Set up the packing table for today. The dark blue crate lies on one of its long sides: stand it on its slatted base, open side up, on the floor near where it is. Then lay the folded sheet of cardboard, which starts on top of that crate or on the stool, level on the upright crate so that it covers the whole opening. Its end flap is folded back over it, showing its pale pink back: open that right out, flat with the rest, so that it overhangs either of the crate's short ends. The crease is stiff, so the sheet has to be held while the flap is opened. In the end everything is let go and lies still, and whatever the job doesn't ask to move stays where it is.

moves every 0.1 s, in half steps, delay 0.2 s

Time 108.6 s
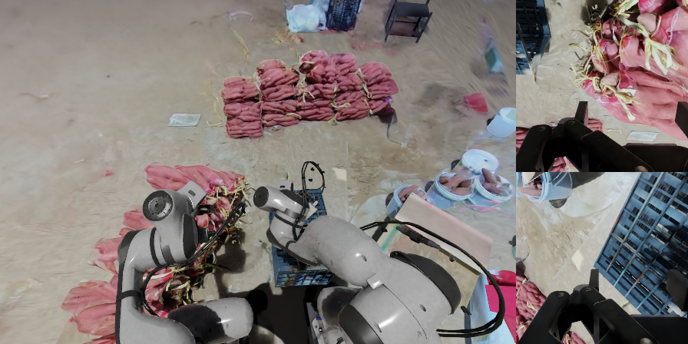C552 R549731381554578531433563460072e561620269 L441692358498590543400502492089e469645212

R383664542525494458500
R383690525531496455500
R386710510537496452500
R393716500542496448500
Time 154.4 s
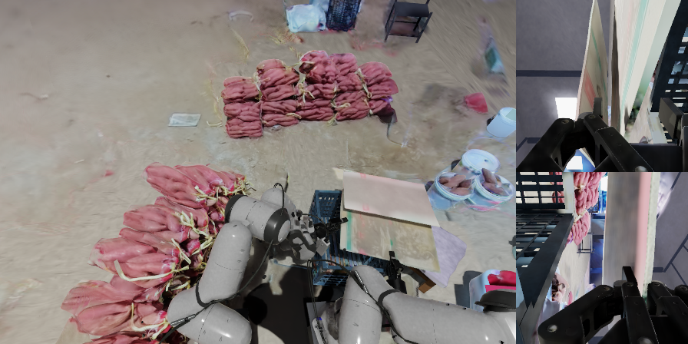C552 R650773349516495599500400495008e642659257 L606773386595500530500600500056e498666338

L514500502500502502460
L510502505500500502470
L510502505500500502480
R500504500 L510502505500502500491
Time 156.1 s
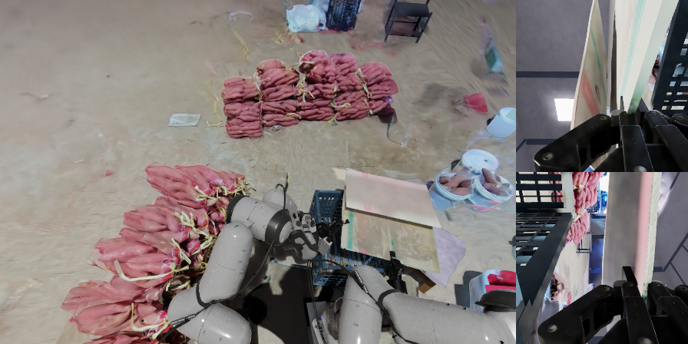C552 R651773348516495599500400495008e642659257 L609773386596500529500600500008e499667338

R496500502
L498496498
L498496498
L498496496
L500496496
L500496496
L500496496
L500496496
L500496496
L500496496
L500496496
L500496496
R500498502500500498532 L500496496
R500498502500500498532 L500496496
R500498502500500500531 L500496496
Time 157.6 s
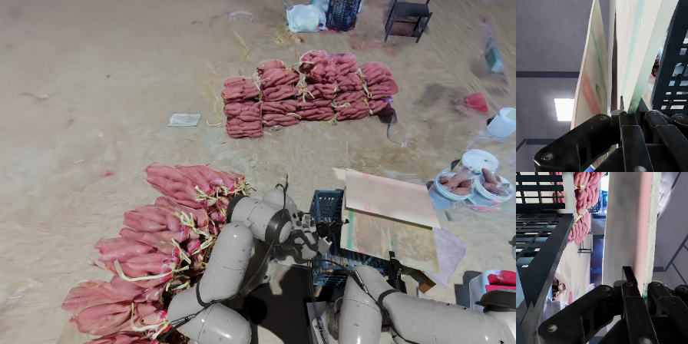C552 R650773348516496599500400495009e642659257 L609773386596500529500600500008e499667338

R508500497500502500520 L498496502
R514502479500502500510 L495494506
R514504467 L495494506
R506504430 L495494506
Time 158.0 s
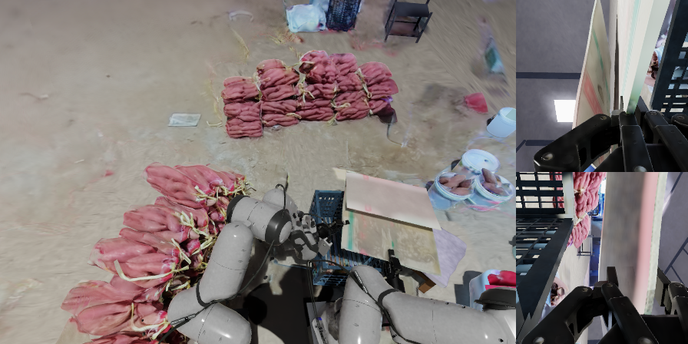C552 R648773350515496599500400496040e642659258 L609773385596500528500600499009e499667338

R497504397 L495494506
R488482388494500519500 L495494506
R482458391486498539500 L497494506
R475428433478492556500 L492498501
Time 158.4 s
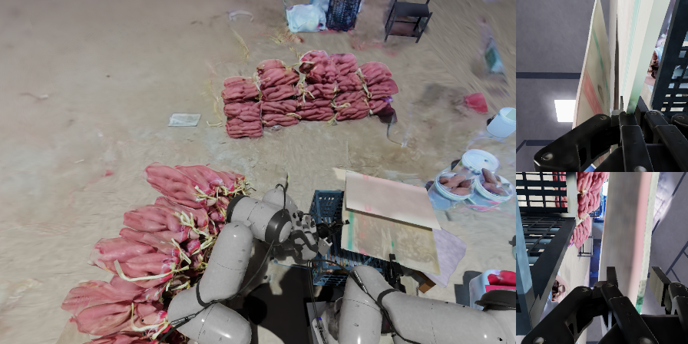C552 R648773342514497599499400497040e640656257 L609773385596500529500600500009e498667338

R471406471471486565500 L486500496500498500491
R457410505464480569500 L467508488500496500491
R443426526458476570500 L450514480500494498491
R412468553456476570500 L424522474500492498491
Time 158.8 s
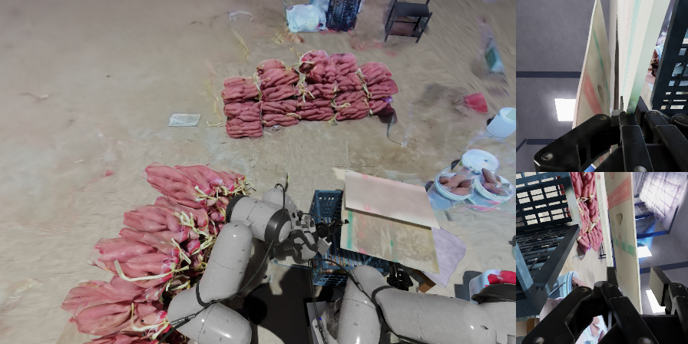C552 R646767333513504599520402501040e631645257 L608773386596500529500600500009e498667338

R390504568454478569500 L407526470500490498491
R377532577456484568500 L393530466500488498491
R374546583458488568500 L387530464500488498491
R378552583460488568500 L389530462500488498491
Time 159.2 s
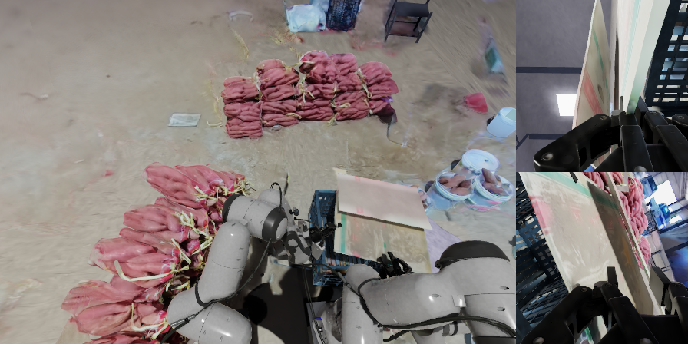C552 R636758340494522597549416522040e612627274 L600776383595499532501600500009e495667340

R384554584461488566500 L392530460500490496491
R390552585463490566500 L404534461500492496491
R394552587463490564500 L414540462500494496491
R405552582465492561500 L431550468500494496491
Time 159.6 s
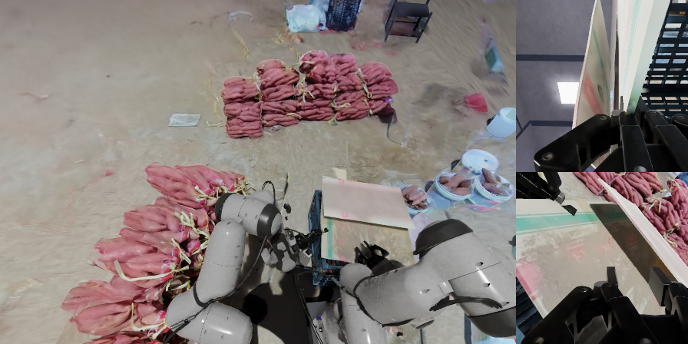C552 R615763354475534591570441541040e606624285 L584782379592498538502600500009e490667342

R417550581468492557500 L445556472
R438546572475496548500 L466560480
R453544565477498542500 L482562484
R472538551483502530500 L495554489
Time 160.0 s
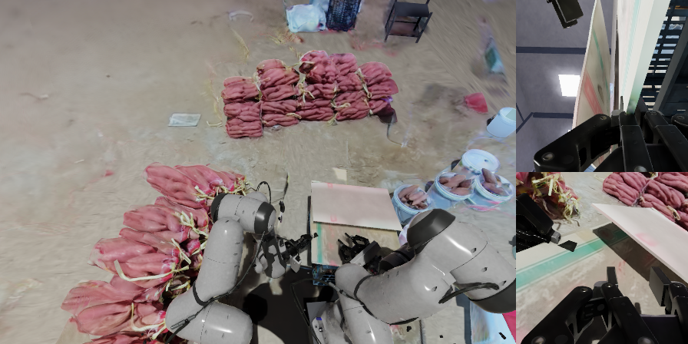C552 R595768366456539581579473556040e608627294 L570788375591497542503600500009e486672345

R486534541485504525500 L503550494
R499528530490506517500 L506538499
R508522521493506511500 L506532499
R512520517493506507500 L506526499
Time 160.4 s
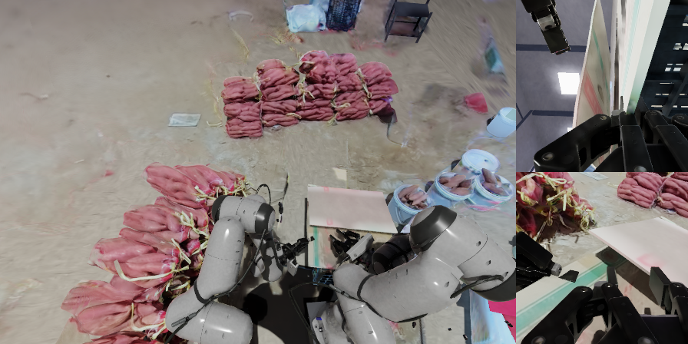C552 R588771372448537577580487559040e613630299 L568794373590497543503600500008e486677347

R514518516493506505500 L506522499
R515516514493506505500 L504520498
R515516514493506505500 L504518496
R511514513496504504500 L504518496
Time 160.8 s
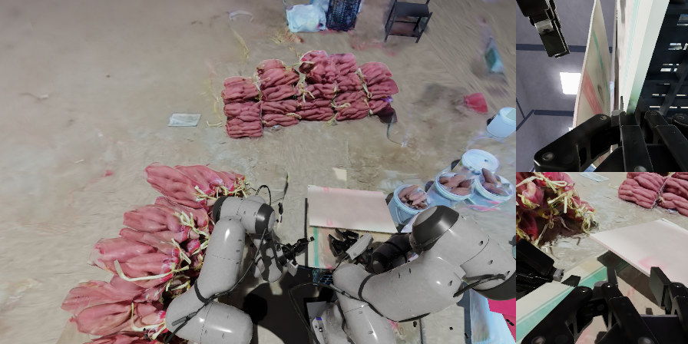C552 R588772372448537577580490559040e615631299 L568795373590496543504600500008e486680348

R505510511 L503516494
R501506506 L503510494
L504506496
L504506496
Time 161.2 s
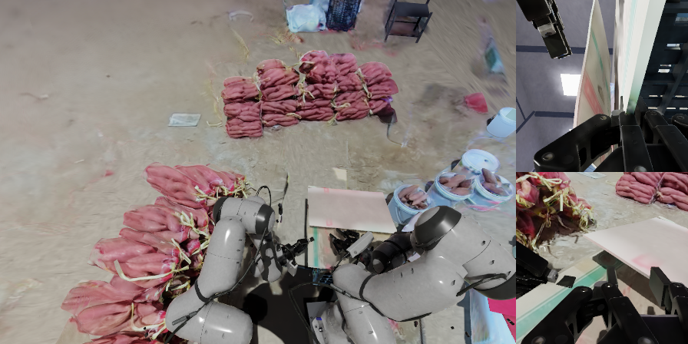C552 R590774374449538577581492558040e617633300 L568797373591496542505600500008e486681348

L504506496
R502496498 L504506496
R502496498 L504506496
R502496498 L504506496
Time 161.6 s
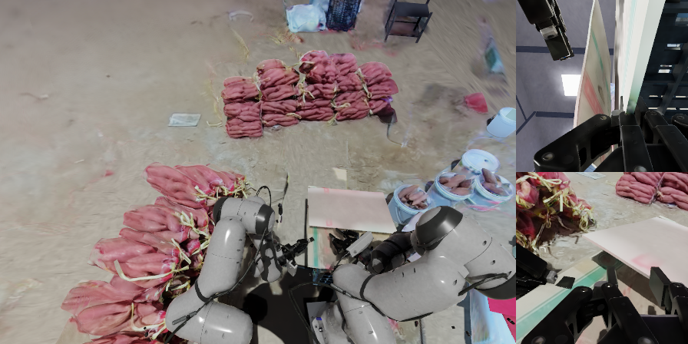C552 R589774374449538577581493558040e618633300 L568797373591495542505600501008e486682349

R502496498 L504506496
R502496498 L504506496
R502496498 L504506496
R502496498 L504506496
R500496498 L504506496
R500498496 L504506496
R498498496 L504506496
R498498496 L504506496
R496500496 L502506496
R498500498 L502504498
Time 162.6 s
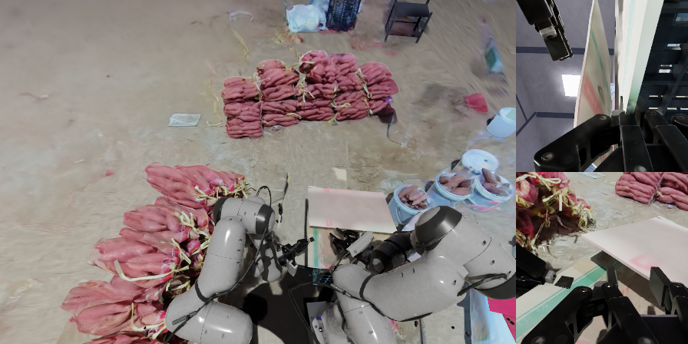C552 R590774374449538577581492558040e618633300 L568797373591495542505600501009e486682349

L502504498
L502504498
L502504498
R498506502500500500460 L502504498
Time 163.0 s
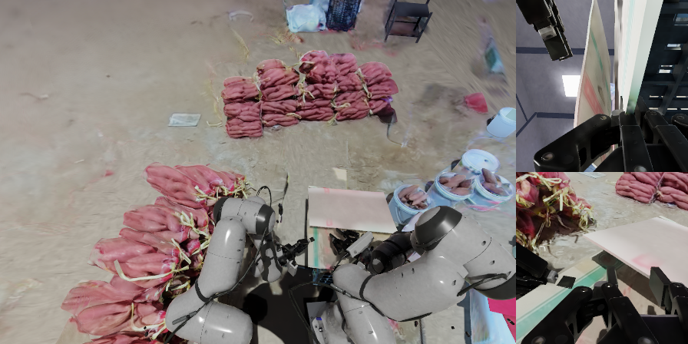C552 R590774374449538577581492558040e617633300 L568797373591495542505600501009e486682349

R498514504500502500460 L502504498
R495536510500502500464 L502504498
R492558517500504500475 L502504498
R487584529500504500485 L502504498
